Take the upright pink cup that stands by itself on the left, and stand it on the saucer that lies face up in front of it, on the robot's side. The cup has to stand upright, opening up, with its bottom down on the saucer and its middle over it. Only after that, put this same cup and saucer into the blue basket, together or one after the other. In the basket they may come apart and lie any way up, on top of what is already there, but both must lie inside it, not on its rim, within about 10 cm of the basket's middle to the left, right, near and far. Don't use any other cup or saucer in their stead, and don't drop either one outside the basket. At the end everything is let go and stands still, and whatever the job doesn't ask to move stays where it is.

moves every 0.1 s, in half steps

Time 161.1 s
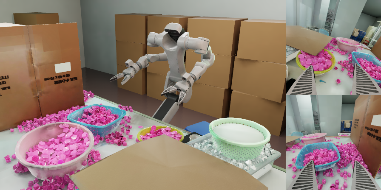C520 R448649740435533431427501569119e575613846 L544653657435537433424470557119e645612786

L494504500500504497460
L487508498500508492460
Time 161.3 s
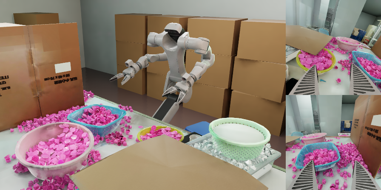C520 R448649740435533431427501569119e575613846 L544654657435538435424471558088e646613784

L470514497501518483460e535564419
L459520494500526476477e532594378
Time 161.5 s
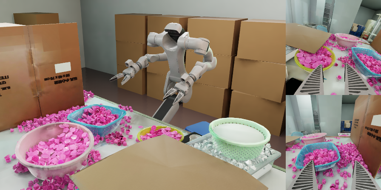C520 R448649740435533431427501569119e575613846 L542657656434544439426476563060e648620776

L444524495499536469486
L438526489499540466500
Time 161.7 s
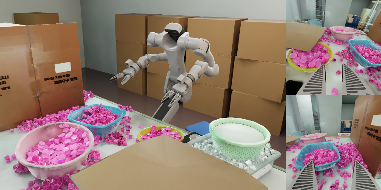C520 R448649740435533431427501569119e575613846 L537662656433553448432483571051e649631760

L440526484496542466500
L440524482496542466500e540492209
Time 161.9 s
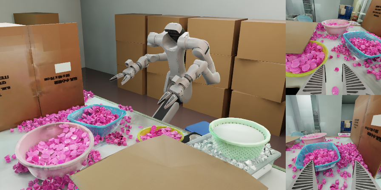C520 R448649740435533431427501569119e575613846 L532664657431558456440488579051e647639744

L454534479498540462500e548420194
L458548481499544452500e523376175
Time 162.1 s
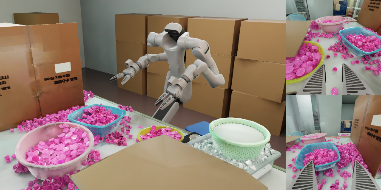C520 R448649740435533431427501569119e575613846 L526667657431563464449492585052e650637723

L462558473498550442500e483342161
L466560460496554436500e443312168
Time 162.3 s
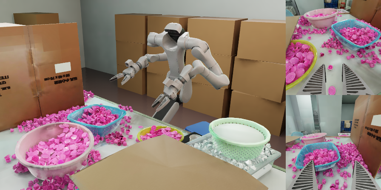C520 R448649740435533431427501569119e575613846 L520672662433571476462495592052e649629702

L482560438492552432500e406292201
L494552416487548436500e378294257
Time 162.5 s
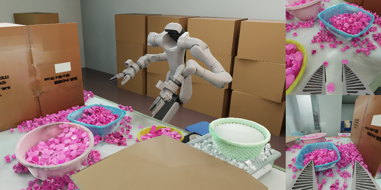C520 R448649740435533431427501569119e575613846 L516680663443582488479499598052e641617679

L493538403484542444500e363312317
L485532416488540448500e349326356
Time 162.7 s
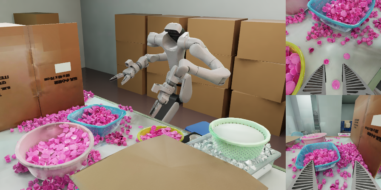C520 R448649740435533431427501569119e575613846 L515684662452587493489502599052e633607667

L480530421488542451500e330330379
L474532421490546450500e308326399
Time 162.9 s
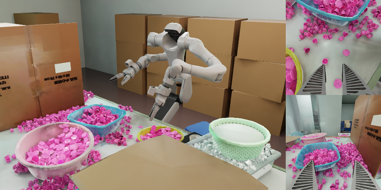C520 R448649740435533431427501569119e575613846 L513690661464593499503503600052e620597657

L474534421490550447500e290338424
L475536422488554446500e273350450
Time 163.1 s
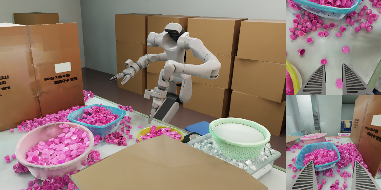C520 R448649740435533431427501569119e575613846 L511696661474597503515500599052e607589652

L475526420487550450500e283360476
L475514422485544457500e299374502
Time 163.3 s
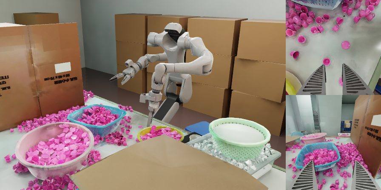C520 R448649740435533431427501569119e575613846 L512701658490599506528497596052e591580650

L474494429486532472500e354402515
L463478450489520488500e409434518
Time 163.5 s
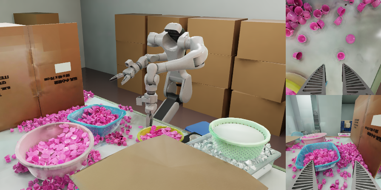C520 R448649740435533431427501569119e575613846 L510702652499600502537498593052e579572651

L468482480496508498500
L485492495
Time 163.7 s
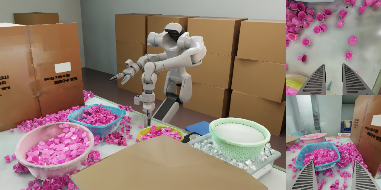C520 R448649740435533431427501569119e575613846 L508700651500600501539499592052e575570652

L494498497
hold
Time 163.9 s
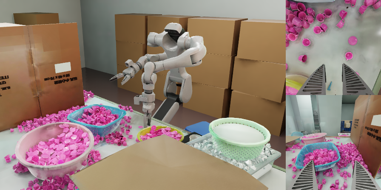C520 R448649740435533431427501569119e575613846 L508700651499600501539499592052e575570652

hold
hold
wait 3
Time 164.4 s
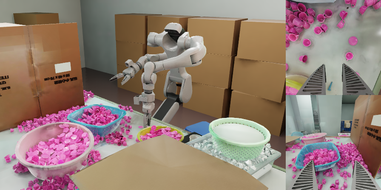C520 R448649740435533431427501569119e575613846 L507700651499600501539499592052e575570652

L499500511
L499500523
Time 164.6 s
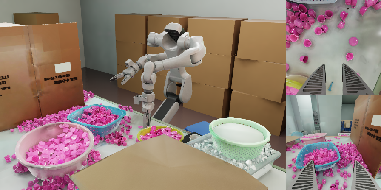C520 R448649740435533431427501569119e575613846 L507700651499600501539500592052e575570652

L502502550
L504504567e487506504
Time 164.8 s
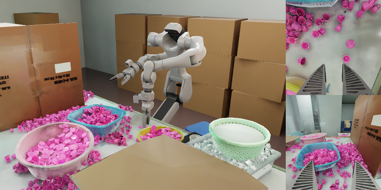C520 R448649740435533431427501569119e575613846 L506700657498600501539500592052e574571652

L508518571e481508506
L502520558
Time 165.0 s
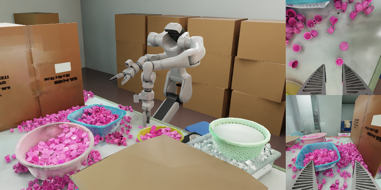C520 R448649740435533431427501569119e575613846 L506701663499600501539500592052e573572652

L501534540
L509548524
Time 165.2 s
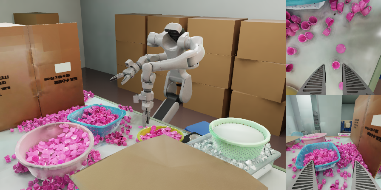C520 R448649740435533431427501569119e575613846 L506704666499600501539499592052e571574653

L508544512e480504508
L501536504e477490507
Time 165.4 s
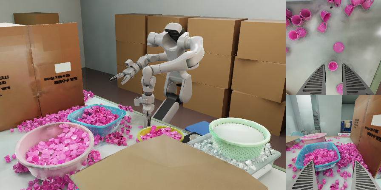C520 R448649740435533431427501569119e575613846 L508710667500600502539498592052e570575653

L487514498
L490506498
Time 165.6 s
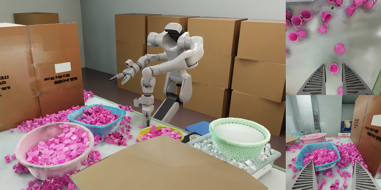C520 R448649740435533431427501569119e575613846 L507711667499600501539499592052e568575654

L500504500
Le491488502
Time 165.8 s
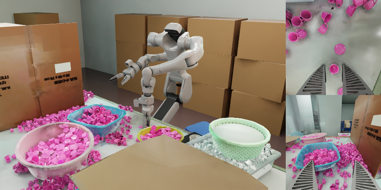C520 R448649740435533431427501569119e575613846 L507711667499600501539499592052e568575654

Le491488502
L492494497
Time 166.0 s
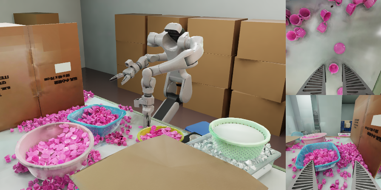C520 R448649740435533431427501569119e575613846 L507712667500600501540499592052e567573654

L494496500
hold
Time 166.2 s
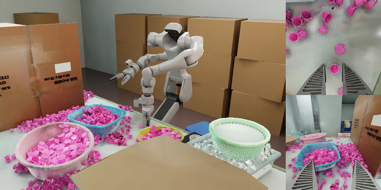C520 R448649740435533431427501569119e575613846 L507711667499600501539499592052e567573654

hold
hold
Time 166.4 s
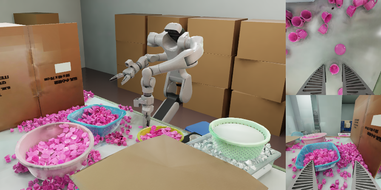C520 R448649740435533431427501569119e575613846 L507711667499600501539499592052e567573654

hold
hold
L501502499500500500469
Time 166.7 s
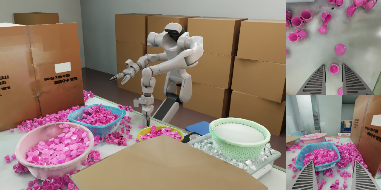C520 R448649740435533431427501569119e575613846 L507711667499600501539499592043e567573654

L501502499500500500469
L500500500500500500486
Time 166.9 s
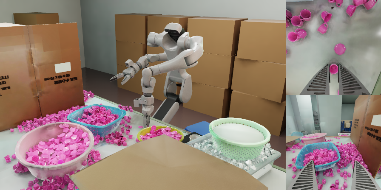C520 R448649740435533431427501569119e575613846 L507711667499600501539499592026e567573654

hold
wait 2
L503490500500500500506
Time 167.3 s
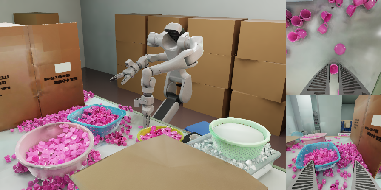C520 R448649740435533431427501569119e575613846 L507711667499600501539499592026e568573654

L507478499
L533468497500516500500
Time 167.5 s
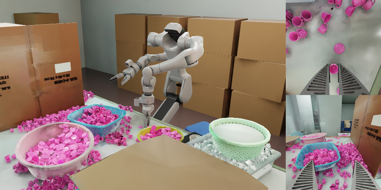C520 R448649740435533431427501569119e575613846 L509709667500600501541499591026e569571654

L554466494499534499500e533434492
L558472496499544501500e537430493
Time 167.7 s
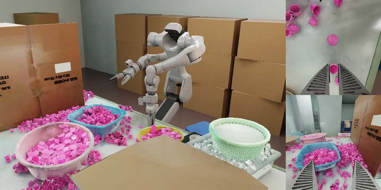C520 R448649740435533431427501569119e575613846 L516708667501600501553498585026e572566653

L543472491500548506500
L547486495500544503500
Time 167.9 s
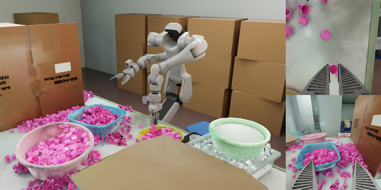C520 R448649740435533431427501569119e575613846 L521706666501600501566499575026e576560652

L548496497501540501500
L540506499501526501500
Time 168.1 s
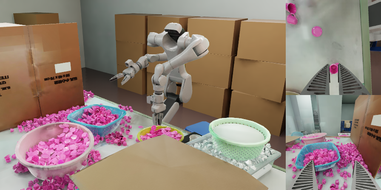C520 R448649740435533431427501569119e575613846 L526707665501600501575499566026e579558652

L530512500501514501500
L517514501
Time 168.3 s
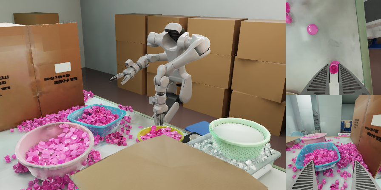C520 R448649740435533431427501569119e575613846 L529708665500600501577499563026e581558652

L507512505
L501508504e507512496
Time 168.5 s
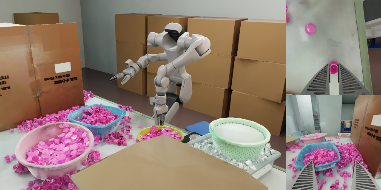C520 R448649740435533431427501569119e575613846 L529709665500600501578499563026e581559651

L501506501e507512496
L506504500
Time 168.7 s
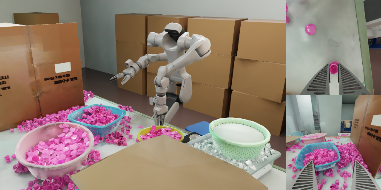C520 R448649740435533431427501569119e575613846 L529710665500600501578499563026e582560651

L504502502
hold
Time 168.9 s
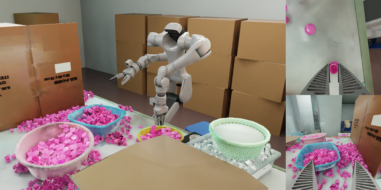C520 R448649740435533431427501569119e575613846 L529710666500600501578499563026e582560651

hold
hold
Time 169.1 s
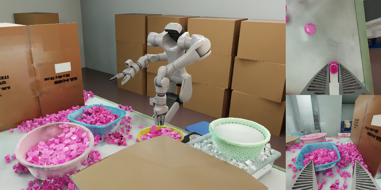C520 R448649740435533431427501569119e575613846 L529710665500600501578499563026e582560651

hold
hold
L501500501500500500525
